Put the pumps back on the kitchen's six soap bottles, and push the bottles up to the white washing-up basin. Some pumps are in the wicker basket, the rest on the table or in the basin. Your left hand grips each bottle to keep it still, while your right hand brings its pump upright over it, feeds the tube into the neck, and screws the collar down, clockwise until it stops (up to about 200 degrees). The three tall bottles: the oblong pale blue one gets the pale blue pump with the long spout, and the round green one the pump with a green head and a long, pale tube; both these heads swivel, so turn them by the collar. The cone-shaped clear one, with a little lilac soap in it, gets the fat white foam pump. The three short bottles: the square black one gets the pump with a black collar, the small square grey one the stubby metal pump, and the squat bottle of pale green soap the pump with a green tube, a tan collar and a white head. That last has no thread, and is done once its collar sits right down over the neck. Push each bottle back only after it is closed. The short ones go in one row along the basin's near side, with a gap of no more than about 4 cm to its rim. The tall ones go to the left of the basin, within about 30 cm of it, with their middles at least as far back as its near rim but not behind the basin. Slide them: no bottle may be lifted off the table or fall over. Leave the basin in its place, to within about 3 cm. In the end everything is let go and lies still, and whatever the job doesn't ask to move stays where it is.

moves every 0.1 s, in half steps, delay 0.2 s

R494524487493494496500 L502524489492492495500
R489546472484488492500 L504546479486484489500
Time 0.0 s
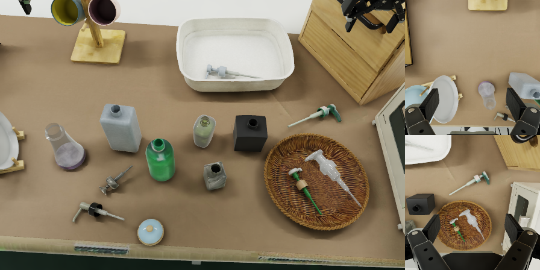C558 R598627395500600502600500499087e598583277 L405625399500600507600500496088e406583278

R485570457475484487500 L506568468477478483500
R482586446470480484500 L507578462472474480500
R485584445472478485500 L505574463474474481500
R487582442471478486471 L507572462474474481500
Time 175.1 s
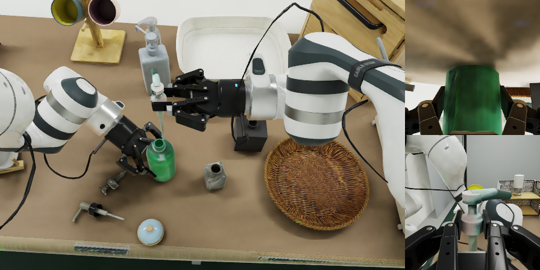C558 R483629348400501497497503600031e592578250 L485705349574553458549501587070e416589291

R485532509 L501508498
R489530510 L501508498
R493526512499504494490 L501508498
R493526512499504494490 L499508497
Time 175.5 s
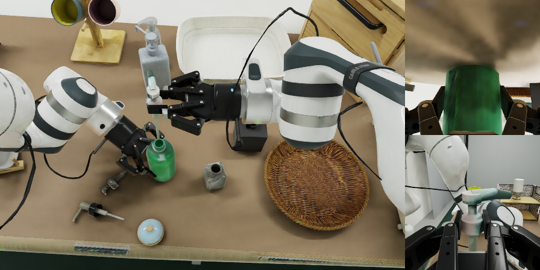C558 R481630347400500497497499600031e591578250 L485705349574553458549501587070e416589291

R493526512499504494490 L499508497
R494522510 L499508497
R496514507 L499508497
R498506506 L499508497
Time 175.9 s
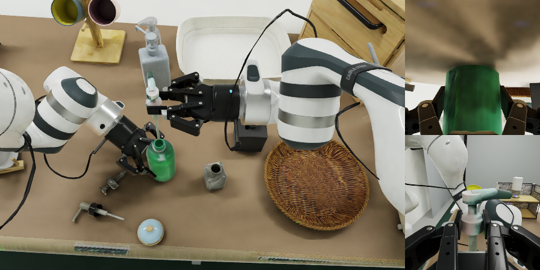C558 R481632348400501498498499600031e591578251 L485705349574553458549501587070e416589291

R501500506 L499508497
R501496506 L499508497
R500494504 L499508497
R501494503 L499508497
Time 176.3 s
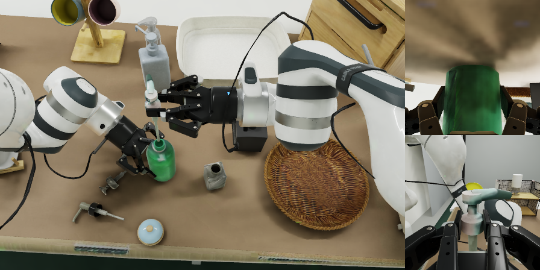C558 R480633348400502499499500600031e591578252 L485705349574553458549501587070e416589291

R499496502 L499508497
L499508497
L499508497
L499508497
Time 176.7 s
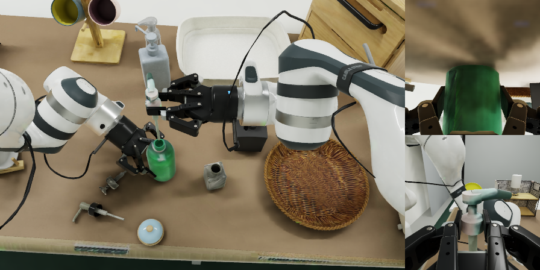C558 R480633349400502499499500600031e591578252 L485705349574553458549501587070e416589291

L499508497
R500504500 L499504497
R500508500 L499500497
R500514500
R498518499501498503490
R499522497
R499526497
R500530496
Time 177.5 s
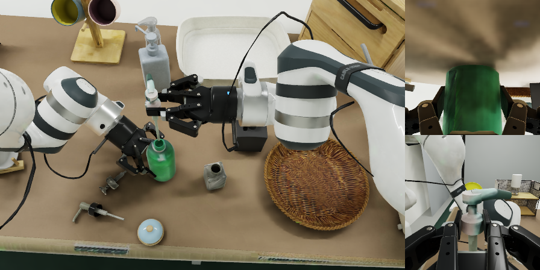C558 R480635349400502499499499600031e590578253 L485705349574553458549501587070e416589291

R502532494
R502536494
R503538492
R504540490
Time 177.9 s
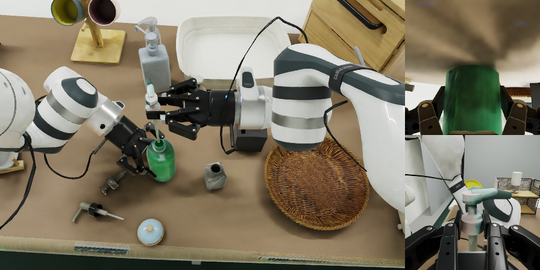C558 R480639350400502499499499600031e590579256 L485705349574553458549501587070e416589291

R505542489
R506550487
R507570485
R507588488
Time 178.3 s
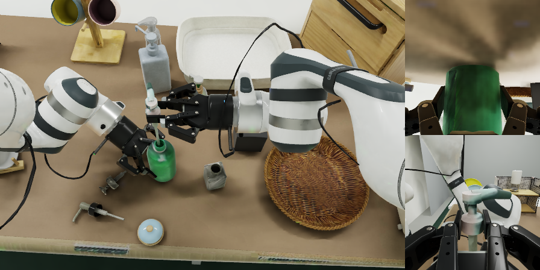C558 R479643350400501499499499600031e589579260 L485705349574553458549501587070e416589291

R506588490
R504564490
R503554488
R503544488
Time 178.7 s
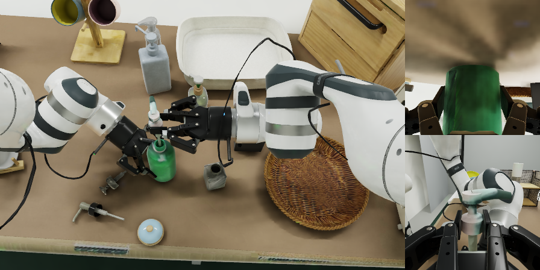C558 R480656350400503499499499600031e588581265 L485705349574553458549501587070e416589291

R503540488
R503534488
R505524489
R505520489
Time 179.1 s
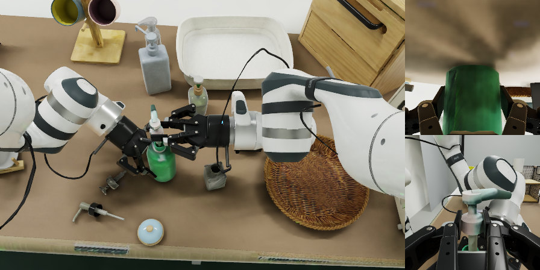C558 R480662350400503499499499600031e588582270 L485705349574553458549501587070e416589291

R505516489
R505516489
R505518489
R506520490
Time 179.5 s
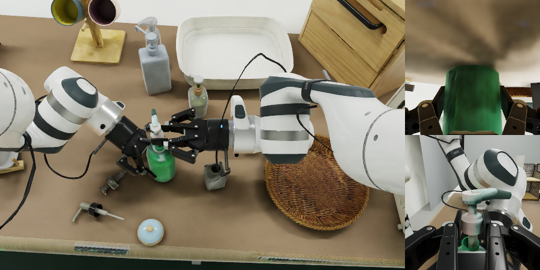C558 R480665350400502498498499600031e587583273 L485705349574553458549501587070e416589291

R506518490
R506512490
R505504492
R505500492
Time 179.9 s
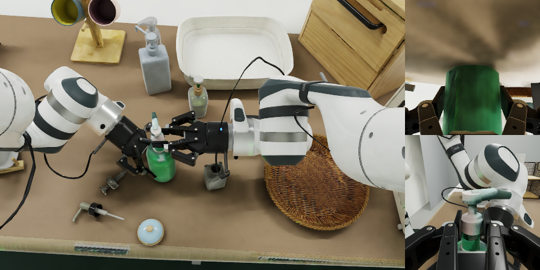C558 R480668350400503498498499600031e587583274 L485705349574553458550501587070e416589291

R505496492
R505496492
R505496492
R505498492
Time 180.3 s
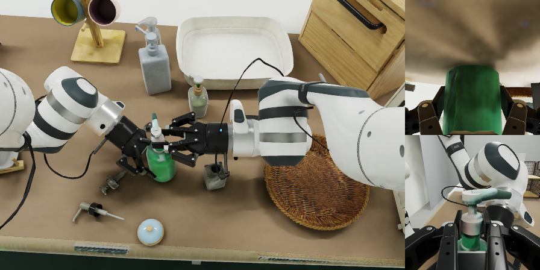C558 R480669350400502498498499600031e587584275 L485705349574553458550501587070e416589291

R507502493
R506502494
R505502496
hold
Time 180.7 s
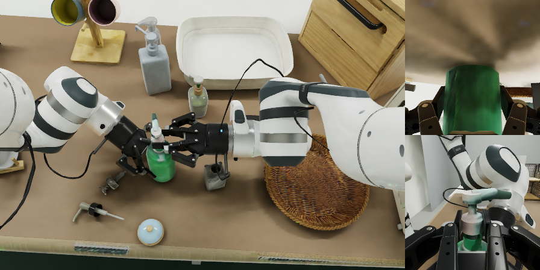C558 R480668349400501498498499600031e587584275 L485705349573553458550501587070e416589291

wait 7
R498498499
R498498499
R497502501500502500490
R497504501501502503490
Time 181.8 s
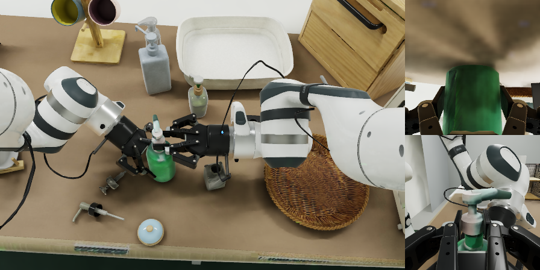C558 R480669349400500498498499600031e587584275 L485705349573553458550501587070e416589291

R497510501
R498516499
R500522500
R499526502
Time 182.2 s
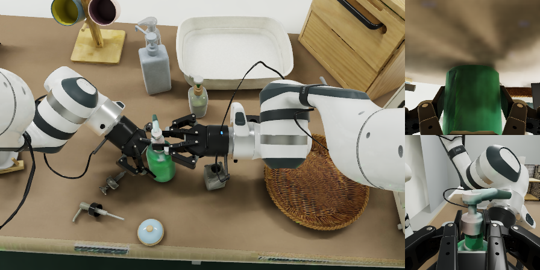C558 R480669349400500499499499600031e587584275 L485705349573553458550501587070e416589291

R498528503
R496532502
R496536500
R495534497
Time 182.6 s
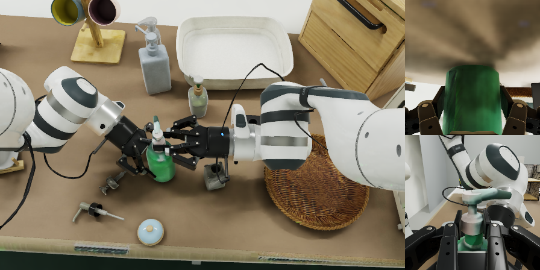C558 R480670349400499500500498600031e587584276 L485705349573553458550501587070e416589291

R495528497
R495520497
R494518498
R494518498
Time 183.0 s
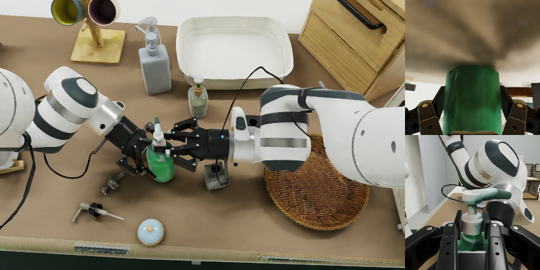C558 R481672349400499500500499600031e586585278 L485705348573553458550501587070e416589291

R494518498
R494518498
R494518498
R495518497
R495518497
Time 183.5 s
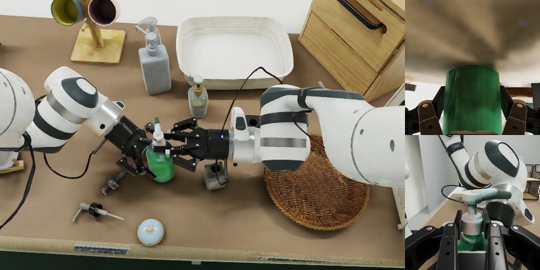C558 R480672349400498500500499600031e586585278 L485705348573553458550501587070e416589291

R495518497
R495518497
R495514497500496496520 L501498503
R495510497500496496520
R495510497500496496520
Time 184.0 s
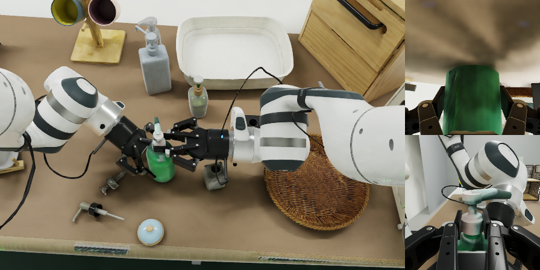C558 R480672349400498500500499600031e586585279 L485705348573553458550501587070e416589291

R497508498500498496512
R503502502
R508496505
R532486506500498496510
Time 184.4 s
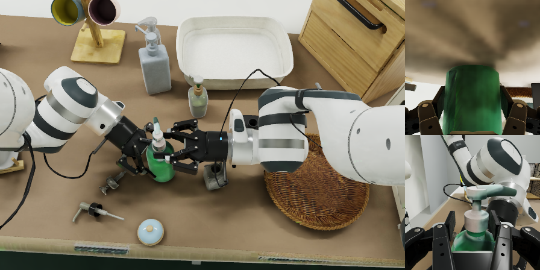C558 R480673348400498499499500600051e586585279 L485705349573553458549501587070e416589291

R555480506503498495510
R562472506510498485509
R563462502517500477500
R548458495523498467500
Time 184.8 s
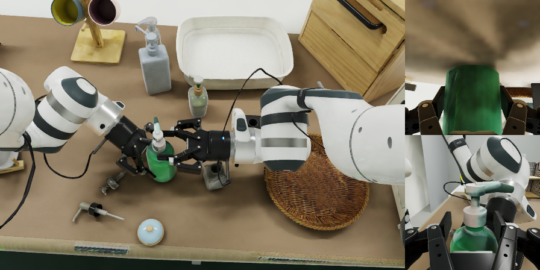C558 R483674350400500498498497600061e587585278 L485705349573553458549501587070e416589291

R532460490528498456500
R521462490531498451500
R514464490532496449500
R511466490532496449506
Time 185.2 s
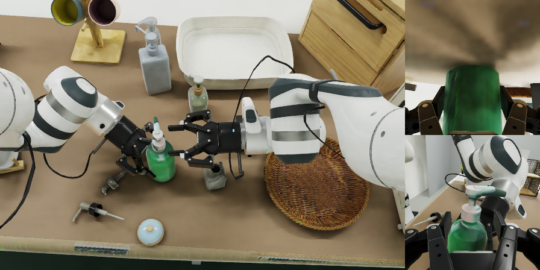C558 R488671350401516497494484599061e589582270 L485705349573553458549501587070e416589291

R509468496532494449506
R510468504531494451506
R507468507531492451500
R508468510531490451500
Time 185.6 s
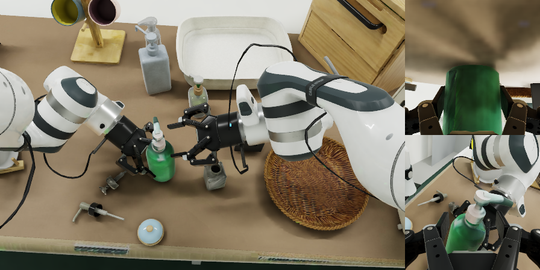C558 R489669348408539495483470594067e589579259 L485705349573553458549501587070e416589291

R507468511531490451500
R503468514532490454500
R499468513531488455500
R493468515529486454500
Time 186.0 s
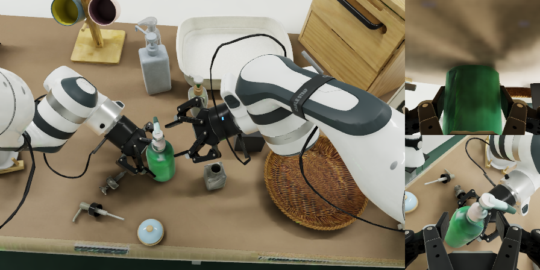C558 R490667347421560494465462586067e589579254 L485705349573553458549501587070e416589291

R490470515528486456500
R487470518528486456500
R483470520527484458500
R482472522524482458500
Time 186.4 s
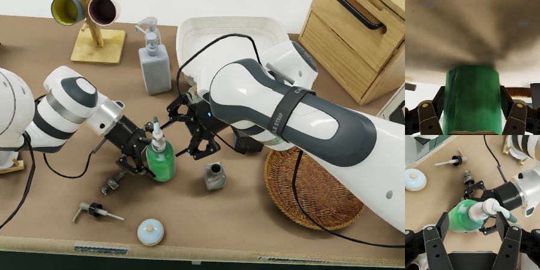C558 R489666346438578494446462575067e588579252 L485705349573553458549501587070e416589291

R478472524521480459500
R477474521517478459500
R476474523514478459500
R474472522514478459500
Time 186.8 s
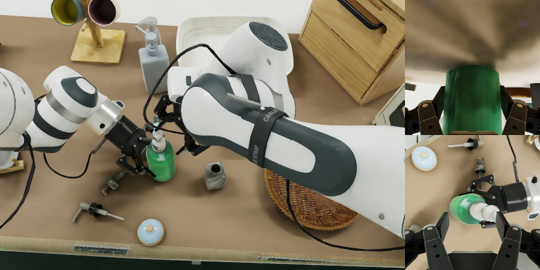C558 R488665346458591498427468561067e587579254 L485705349573553458549501587070e416589291

R472470522511476460500
R470470521508476460500
R469468523508476460500
R468470525506480464500
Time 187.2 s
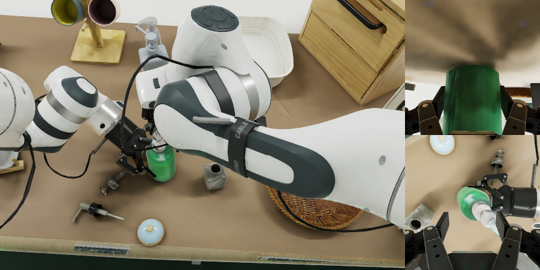C558 R487664345481598498412484545067e583581262 L485705349573553458549501587070e416589291

R468470525506482468500
R472474525505492482500
R475474524503500492500
R483476523503506499500
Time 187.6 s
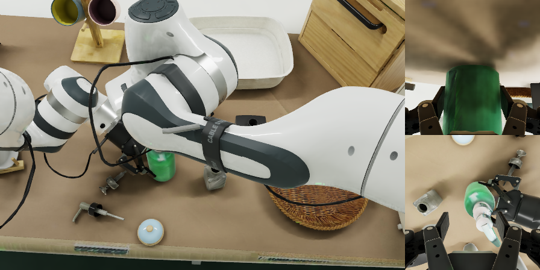C558 R485663345500600499405501532067e579584270 L485705349573553458549501587070e416589291

R487474520503508502500
R489474517505508503500
R490474515505508503500
R493478512503506502500
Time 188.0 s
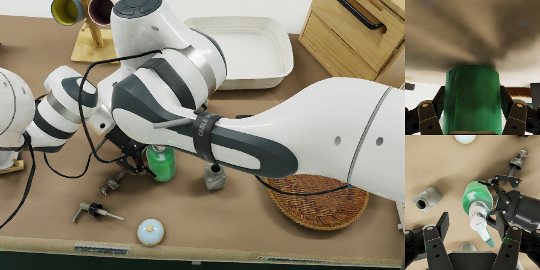C558 R484663347501600498405502531067e578585273 L485705349573553458549501587070e416589291

R496486507
R498494506
R501502503
R502504501
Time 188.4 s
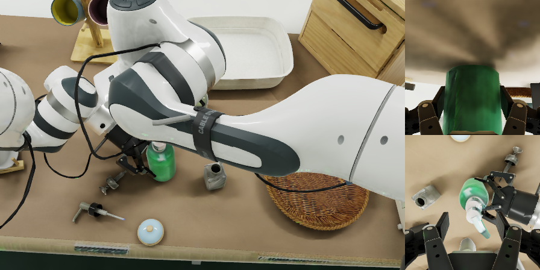C558 R483660348500600500406500534067e578585274 L485705349573553458549501587070e416589291

hold
hold
hold
hold
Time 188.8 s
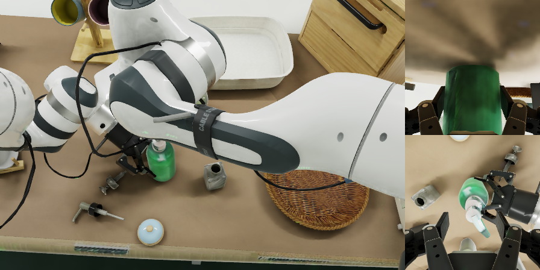C558 R483660348500600499406501534067e578585274 L485705349573553458549501587070e416589291

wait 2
R501518503502500501490
R501538506502500501490 L501500498
R503554507502502501491
R502562508
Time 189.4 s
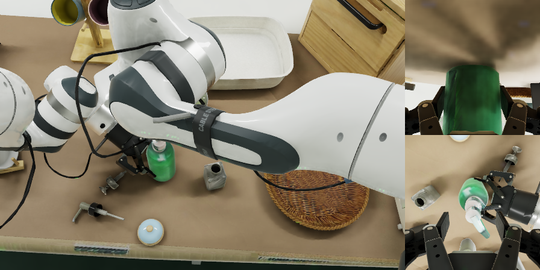C558 R483661348501600499406501534056e577586275 L485705349573553458549501587070e416589291

R500560507
R500550507
R500536507
R501528506
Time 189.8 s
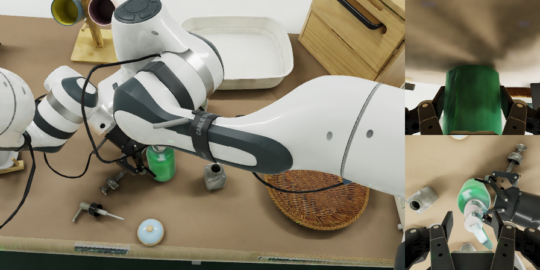C558 R483669349501600498406501534057e577586276 L485705349573553458549501587070e416589291

R501526506
R501526506
R501530506
R500528504
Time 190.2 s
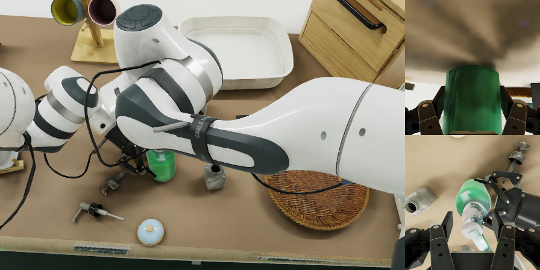C558 R483671349501600498406501534057e577587277 L485705349573553458550501587070e416589291

R500524504
R501522503
R501516503
R502514504
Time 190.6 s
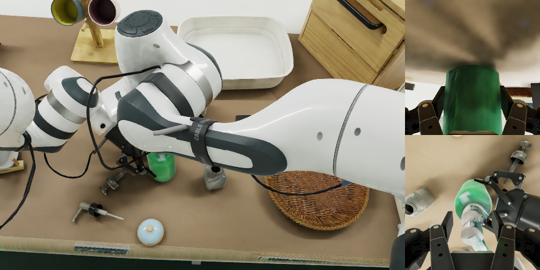C558 R483674349501600498406501534057e577587277 L485705349573553458550501587070e416589291

R501510506504500500460
R501510506504500500460
R500510504503500502460
R499510502503502502462
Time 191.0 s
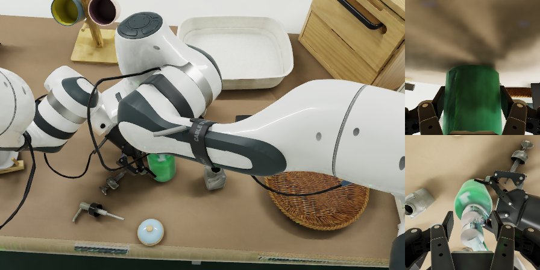C558 R483674349501600499406501534038e577587277 L485705349573553458550501587070e416589291

R501510503503502502470
R502510501503502502470
R502510501503500502470
R502510501
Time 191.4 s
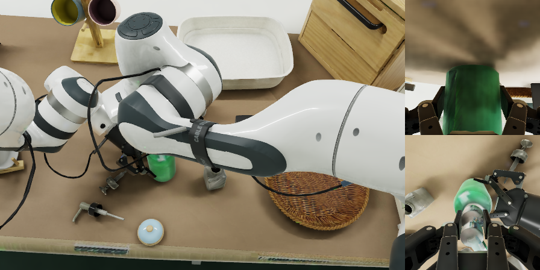C558 R483674349501600499406501534031e577587277 L485705349573553458550501587070e416589291

R502510501
R502510501
R502510501
R502510501
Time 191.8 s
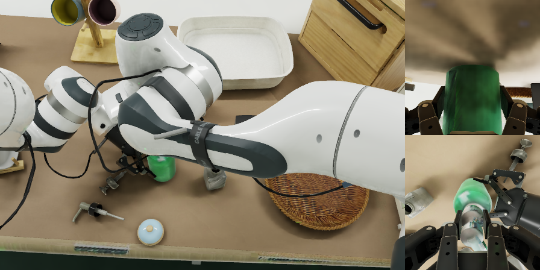C558 R483674349500600500406500534031e577587277 L485705349574553458549501587070e416589291

R502510501
R502510501
R502510501
R502510501
R502510501
R502510501
R502510501
R502510501
R502510501
R502510501
R503510499
R503510499
R503510499
R503510499
R503510499
R503510499
R503514499500534500490
R503514499500568500490
R503514499502594501490
R503514499500604500490
R503514499500610500490
R503514499499612502490
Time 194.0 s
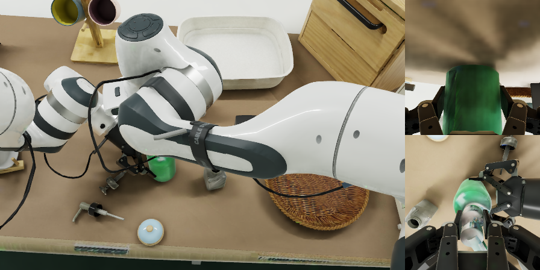C558 R483674349500600501426500568031e577587276 L485705349574553458549501587070e416589291

R503512499499614502490
R503512499499614502490
R503512499499614502490
R503512499498614503490
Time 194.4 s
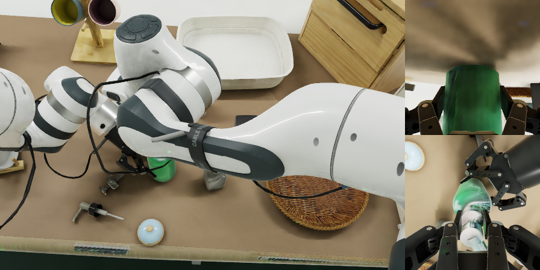C558 R483674350501600501475499597031e576587276 L485705349574553458549501587070e416589291

R503510499498614503490
R503512499498614503490
R504512498498614503490
R504510498498614503490
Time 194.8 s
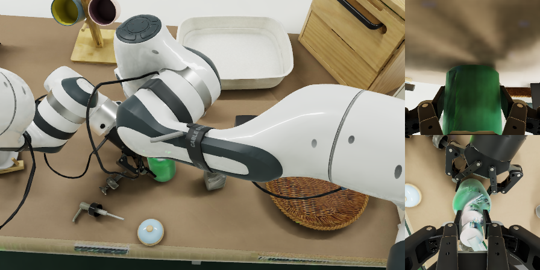C558 R483675350501600501533498595031e575586275 L485705349574553458549501587070e416589291

R504508498498614503490
R502506497499614502490
R502502497499614502490
R502504497499614502490
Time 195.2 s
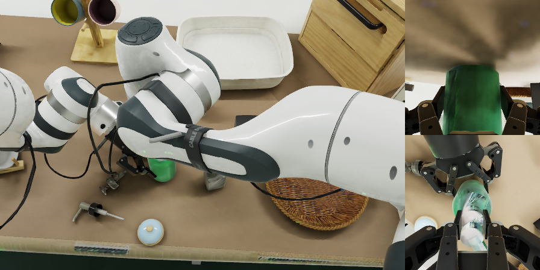C558 R483676350501600501579499561031e575587275 L485705349574553458549501587070e416589291

R502502497498614503490
R502506497498614503490
R503510495498616503490
R503506495498616503490
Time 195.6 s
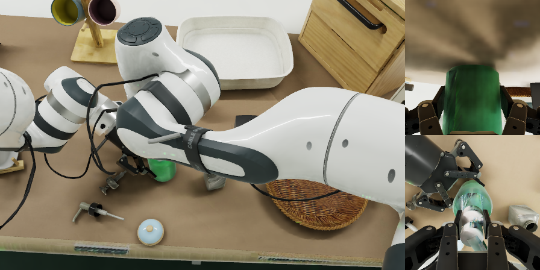C558 R483676350501600502600499507031e574586274 L485705349574553458549501587070e416589291

R503508495498616503490
R503506495498616503490
R503506495498616503490
R500500500500500500490
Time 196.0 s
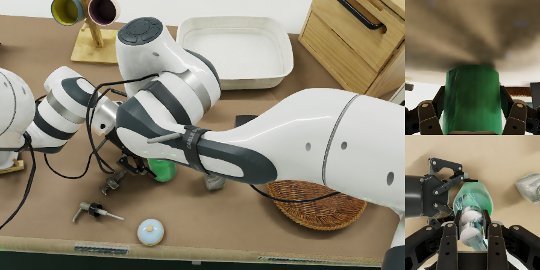C558 R484676350501600502588500452031e574586274 L485705349574553458549500587070e416589291

R500500500500500500490
R498500499500486500490
R498500499500488500490
R498500499500490500490
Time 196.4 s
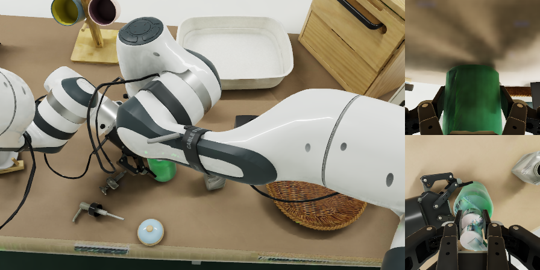C558 R484676351501600502577501437031e574586273 L485705349574553458549500587070e416589291

R498500499500492500490
R498500499500492500490
R498500499500502500490
R498500499500512500490 L497500501
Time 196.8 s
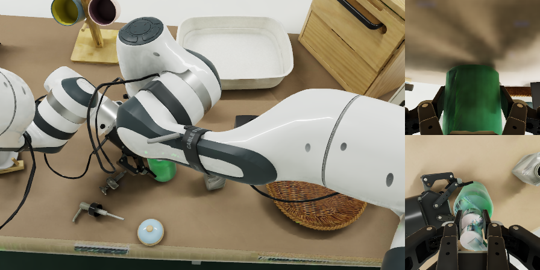C558 R484676351501600502578501437031e574586273 L485705349574553458549500587070e416589291

R498500499500520500490
R498500499500528500490
R498500499500526500535
R500500500499522502535
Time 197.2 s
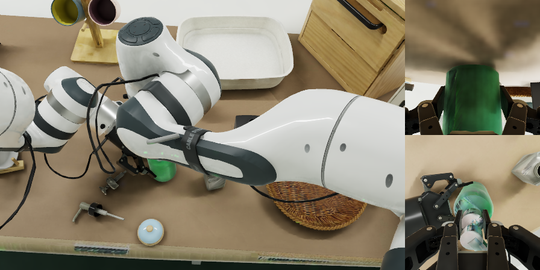C558 R484676351501600503576501435031e574586273 L485705349574553458550500587070e416589291

R500500500499518502535
R501500498497512501524
R499494494498510499511
R498486492498508499500
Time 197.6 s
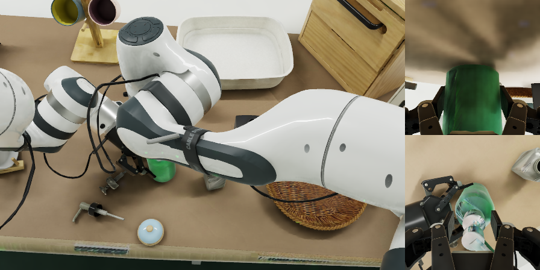C558 R484676351501600503572502431065e574586273 L485705348573553457549501587070e416589291

R498456492498506499500
R498426492
R503424492
R503410488495500497500
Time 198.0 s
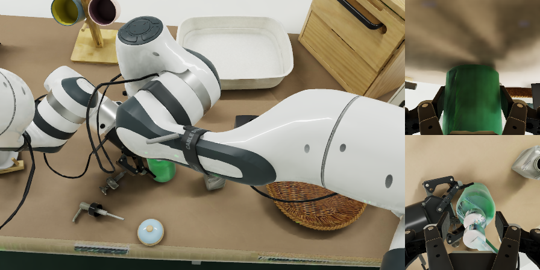C558 R483674352500600504571502429065e574586273 L485705348573553457549501587070e416589291

R503404483495498497500
R502424482495496497500
R498444480493484496500 L498500506
R496462476492472495500 L498500511
